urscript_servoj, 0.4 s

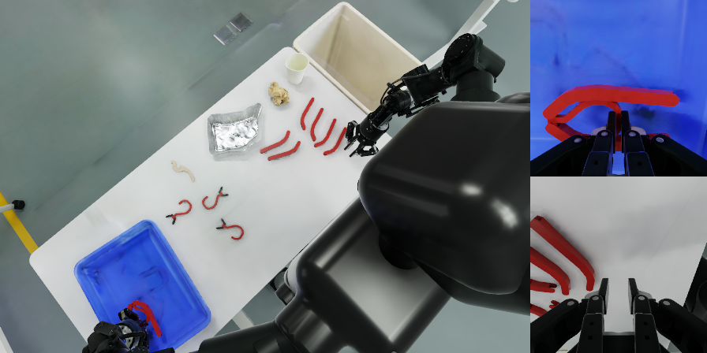R joints 52 -52 -29 82 -140 -8 16, 198 -302 58, 3 39 -92, -98 17 4, 25. L joints -42 48 17 -41 -14 -27 28, 234 548 58, 3 -1 -100, -99 14 -3, 8. Camera 112 169 1121, 19 -18 -96, -67 -74 0
servoj([0.9012, -0.9030, -0.5117, 1.4286, -2.4389, -0.1321, 0.2778]) # right
rq_move(181) # right
servoj([-0.7407, 0.8438, 0.2889, -0.7111, -0.2376, -0.4753, 0.4891]) # left
rq_move(233) # left

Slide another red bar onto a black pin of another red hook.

servoj([0.9564, -0.8711, -0.5731, 1.4518, -2.4316, -0.0600, 0.2345]) # right
servoj([-0.7037, 0.7713, 0.2895, -0.6162, -0.2444, -0.4892, 0.4818]) # left
rq_move(255) # left
